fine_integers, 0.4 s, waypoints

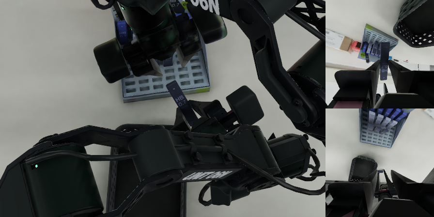R 327 -38 221, -1 -23 -97, 31 -92 22, 33. L 284 -65 152, 78 32 -53, -49 84 -22, 18. Camera -13 -13 838, 40 -2 -92, -2 -100 1
32737,-3756,22113,28719,4611,-705,3264,28434,-6508,15233,-6806,20189,742,1772

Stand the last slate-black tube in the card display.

31926,-3841,22721,28441,4841,-1306,3346,28967,-6800,15430,-6078,19663,1021,0
